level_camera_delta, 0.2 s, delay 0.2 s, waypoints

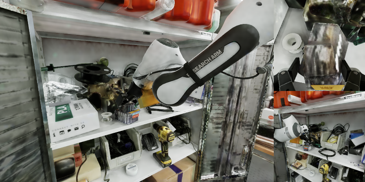R -48 205 594, -42 77 49, 76 0 65, 77. Camera 275, 0 22 98, 100 -1 0

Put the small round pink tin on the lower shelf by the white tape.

R551447463498510499499
